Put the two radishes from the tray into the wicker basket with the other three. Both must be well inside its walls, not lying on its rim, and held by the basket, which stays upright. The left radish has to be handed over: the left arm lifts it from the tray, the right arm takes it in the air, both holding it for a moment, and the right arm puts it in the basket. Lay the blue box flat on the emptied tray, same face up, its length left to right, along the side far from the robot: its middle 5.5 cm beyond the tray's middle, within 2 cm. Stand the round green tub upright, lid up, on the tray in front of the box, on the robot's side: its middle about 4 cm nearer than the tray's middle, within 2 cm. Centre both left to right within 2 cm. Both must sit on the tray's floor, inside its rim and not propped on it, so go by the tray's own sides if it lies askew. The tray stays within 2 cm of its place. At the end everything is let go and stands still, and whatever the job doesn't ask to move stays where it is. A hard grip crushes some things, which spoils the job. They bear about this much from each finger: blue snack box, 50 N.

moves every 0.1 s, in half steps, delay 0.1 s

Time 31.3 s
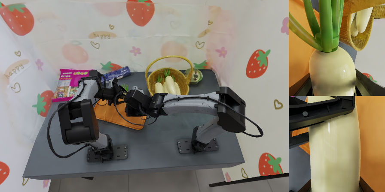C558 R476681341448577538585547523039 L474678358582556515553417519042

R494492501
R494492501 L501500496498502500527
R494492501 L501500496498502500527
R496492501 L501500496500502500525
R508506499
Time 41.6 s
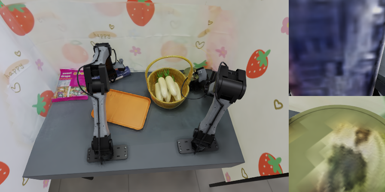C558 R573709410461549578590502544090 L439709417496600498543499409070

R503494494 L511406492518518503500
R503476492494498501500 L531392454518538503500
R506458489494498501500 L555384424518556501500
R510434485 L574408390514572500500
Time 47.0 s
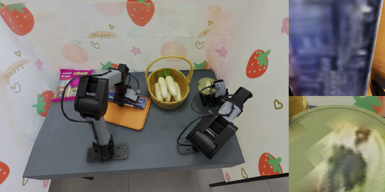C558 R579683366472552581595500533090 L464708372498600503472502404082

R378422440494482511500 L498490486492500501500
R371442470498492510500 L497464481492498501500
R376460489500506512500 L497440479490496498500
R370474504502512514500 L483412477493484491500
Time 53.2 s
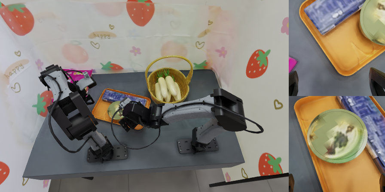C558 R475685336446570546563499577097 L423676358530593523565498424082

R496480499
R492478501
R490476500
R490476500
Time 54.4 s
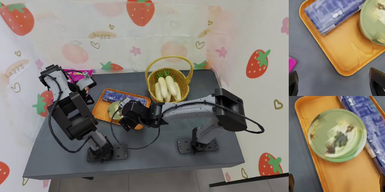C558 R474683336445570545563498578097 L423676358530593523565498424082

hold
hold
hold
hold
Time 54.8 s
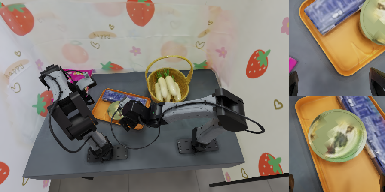C558 R474683336445570545563498578097 L423676358530593523565498424082

hold
hold
hold
hold
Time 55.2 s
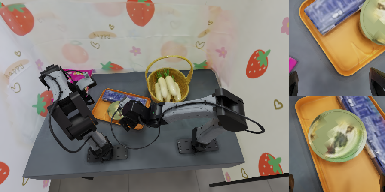C558 R474683336445570545563498578097 L423676358530593523565498424082

hold
hold
hold
hold
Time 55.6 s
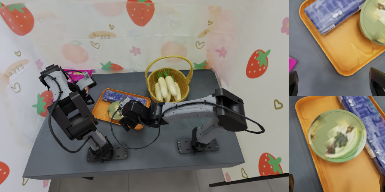C558 R474683336445570545563498578097 L423676358530593523565498424082

done
